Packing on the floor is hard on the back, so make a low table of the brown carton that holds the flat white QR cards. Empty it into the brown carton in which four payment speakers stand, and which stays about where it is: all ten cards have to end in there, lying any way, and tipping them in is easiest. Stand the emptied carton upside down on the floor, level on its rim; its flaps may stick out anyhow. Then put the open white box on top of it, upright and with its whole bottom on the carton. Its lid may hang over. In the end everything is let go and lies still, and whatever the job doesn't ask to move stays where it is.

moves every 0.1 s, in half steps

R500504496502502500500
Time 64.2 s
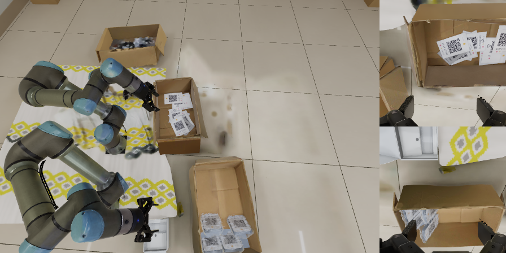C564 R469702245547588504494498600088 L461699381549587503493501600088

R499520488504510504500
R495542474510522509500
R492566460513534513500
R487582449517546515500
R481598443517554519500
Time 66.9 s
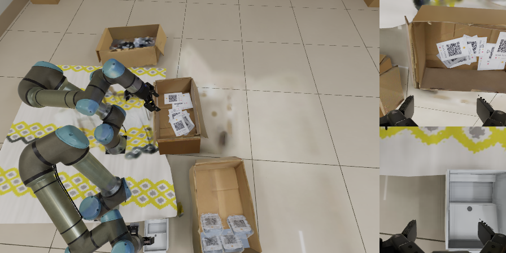C564 R438774217500600500600500507088 L461703383546589504483504599088

L496570540483452515500
L491584548479440517500
L487592555477432519500
L479600559477426521500
L471604560477422521500
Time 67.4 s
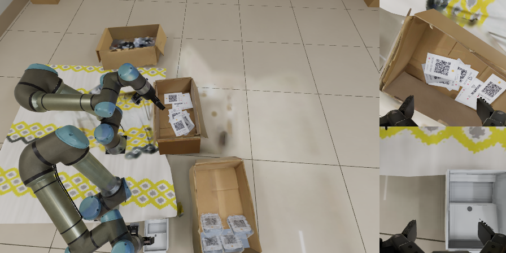C564 R438774217500600500600500507088 L458723394529595508437513576088

L465606560477420521500
L459604560479418521500
L453598555481420521500
L449592549485424519500
L450584541487430517500
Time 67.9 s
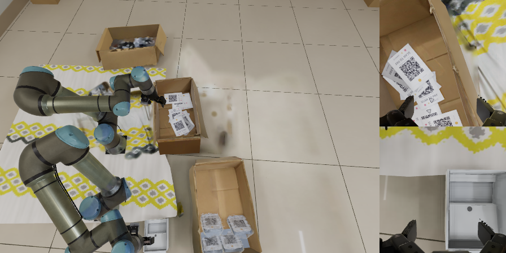C564 R438774217500600500600500507088 L448745407509599505403508522088

L452574535489438515500
L458560528489448513500
L467544520493460510500
L479526511496476506500
L492512504498490502500
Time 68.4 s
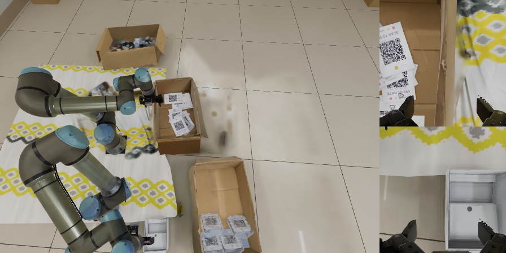C564 R438774217500600500600500507088 L440756412500600500401500488088

L498504502
hold
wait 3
L504524500
L512576503
L512622501
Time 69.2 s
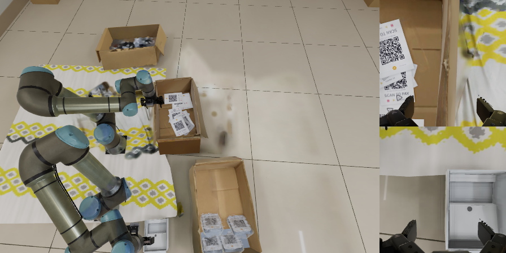C564 R438774217500600500600500507088 L441764413500600500401500488088

L506612500
L500560498
L500516500
hold
hold
hold
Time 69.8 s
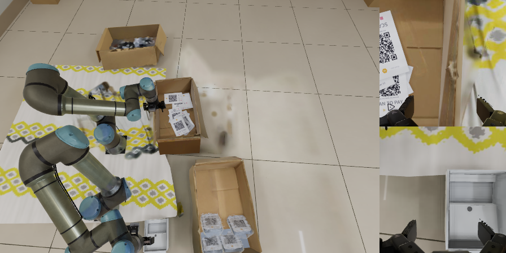C564 R438774217500600500600500507088 L441775412500600500401500488088

L500500500500500500460
L500500500500500500460
L500500500500500500460
L500500500500500500460
L500500500500500500460
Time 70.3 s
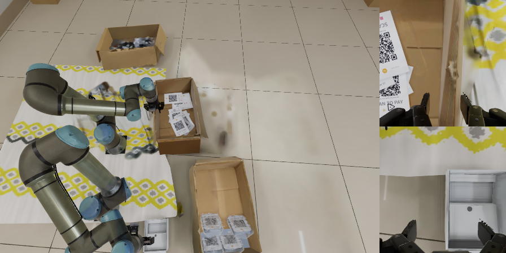C564 R438774217500600500600500507088 L441775412500600500401500488041

L500500500500500500460
L500498500500500500466
L500498500500500500469
L500500500500500500469
L500500500500500500469
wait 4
L500488500
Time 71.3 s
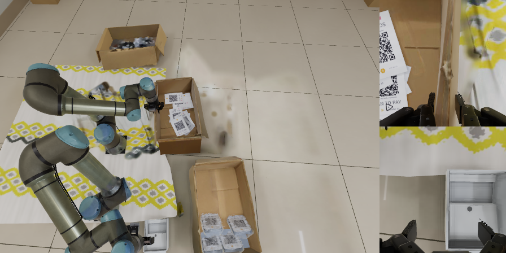C564 R438774217500600500600500507088 L441775412500600500401500488031

L500476500
L502464500
L504464500
L502464500
L502466500
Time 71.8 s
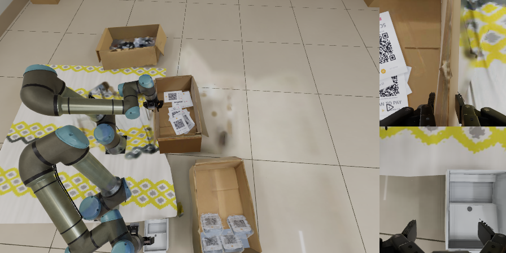C564 R438774217500600500600500507088 L441768412500600499401499488031

L502468500
L502480500
L502490500
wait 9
L502498502
L508494504502506500490
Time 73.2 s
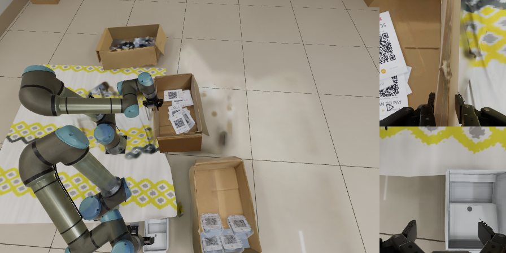C564 R438774217500600500600500507088 L442765412500600500401500488031

L517486511502514502490
L525478515502522502490
L535470520502526504490
L541466524504532504490
L548460529504536504490
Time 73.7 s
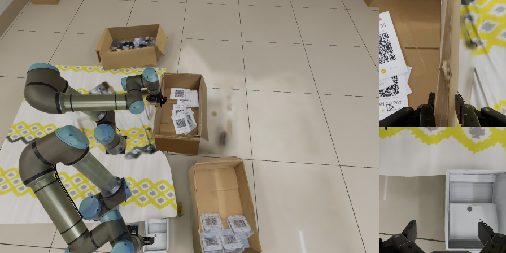C564 R438774217500600500600500507088 L448759416499600502400499504031

L552458533504542504490
L558452537504546506490
L562452540504550508490
L564450542504552508490
L566452544504554508490
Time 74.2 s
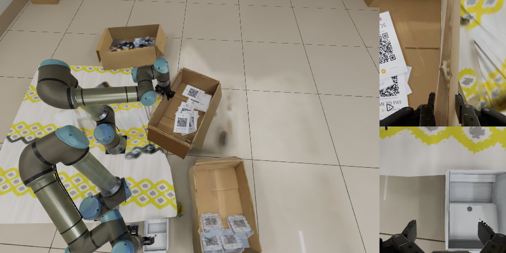C564 R438774217500600500600500507088 L463747425496600506411493544031

L566452546503556510490
L567452548501556510490
L565456548501556512490
L563458548501556512490
L560462545501556512490
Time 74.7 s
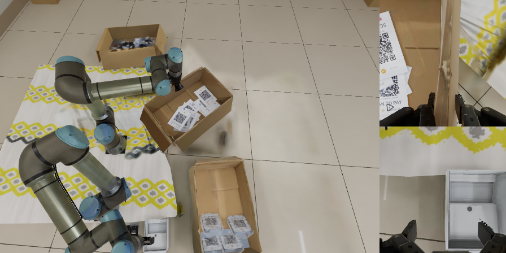C564 R438774217500600500600500507088 L479736436492599511440486578031

L558464545499554512490
L552470543499552512490
L550472541499548512490
L542476536499544512490
L538480534497540510490
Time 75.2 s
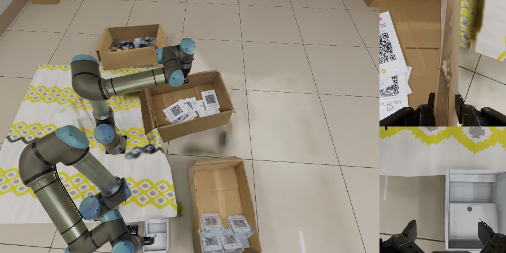C564 R438774217500600500600500507088 L491728445489598515476482595031

L532486530497536510490
L526490528498530508490
L521492521500524508490
L513494517500518506490
L508498508500512504490
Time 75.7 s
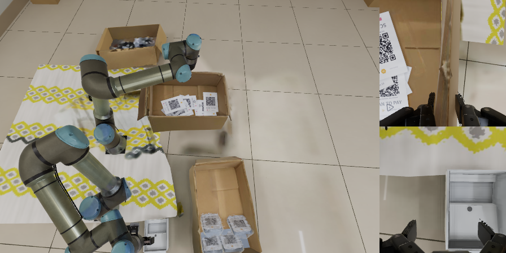C564 R438774217500600500600500507088 L497725450487598517497482598031

hold
L498504500
L498504500
L498504500
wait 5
L522492499502506498490
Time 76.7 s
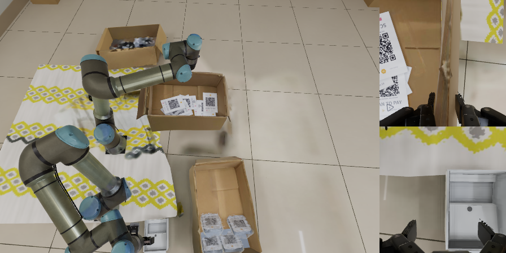C564 R438774217500600500600500507088 L497726451487598517499483598031

L581466493511526491490
L662426475525552477490
L729384447538572468490
L763350413546582463490
L674394432531554476490
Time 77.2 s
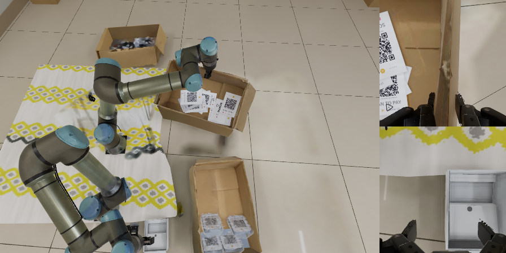C564 R438774217500600500600500507088 L538705440518590539535457583031

L665382411533554476490
L665362389540554474490
L646374398534546474490
L608390402529536478490
L585402409525530481490
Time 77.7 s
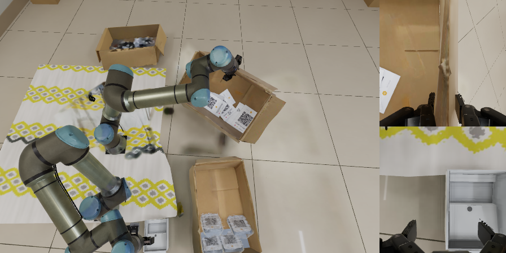C564 R438774217500600500600500507088 L568680419548574548550433554031

L586396405525530481490
L534454458511512491490
L509486490
L500496500
L498492500
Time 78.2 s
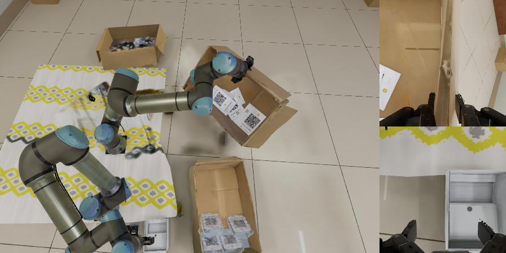C564 R438774217500600500600500507088 L575671411556567549550426544031

L498492500
L500492500
L500494500
hold
hold
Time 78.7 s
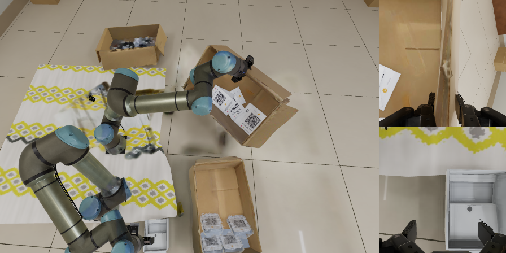C564 R438774217500600500600500507088 L575670411557567549550425544031

hold
L505500490500502500490
L520496467502508496490
L542488430504516492490
L562484389507526486490
L574482354509534482490
L576474320509540476490
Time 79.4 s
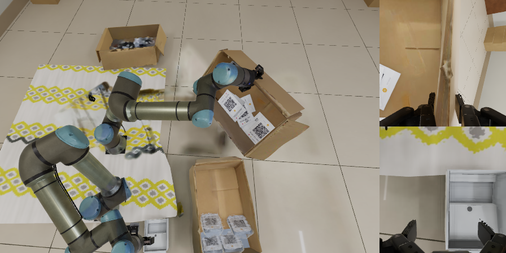C564 R438774217500600500600500507088 L586666389571558540549419532031

L574470294511542475490
L565464271514544471490
L552460257514546467490
L532458249514546465490
L510456246514546465490
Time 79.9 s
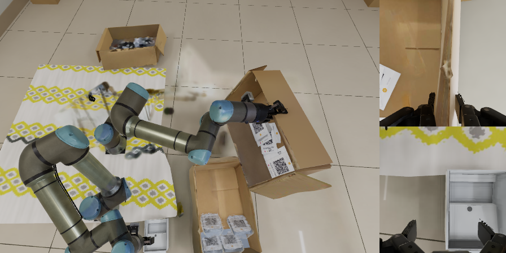C564 R438774217500600500600500507088 L598656336593533515533406508031

L490458253514542463490
L473460264512540463490
L460464283510534465490
L451468307508530468490
L447474337506524472490
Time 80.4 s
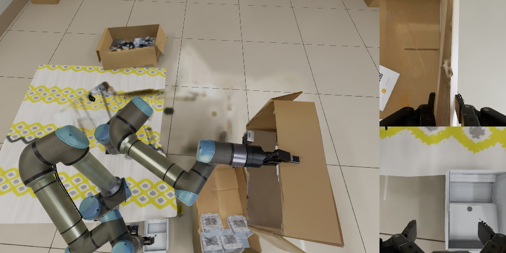C564 R438774217500600500600500507088 L590646286599505490505400494030

L449480369505520476490
L459486402503514482490
L475494441503510488490
L489502473500504496490
L498504494
